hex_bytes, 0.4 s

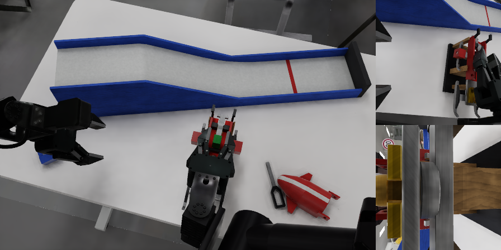R 63 723 329, 23 31 92, -97 1 24, 33. L -184 696 308, 56 81 15, 0 18 -98, 59. Camera 853, 0 90 44, 100 0 0

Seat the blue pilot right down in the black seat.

7397DB54B82287487FAD448A8227AB94D8F36AC653
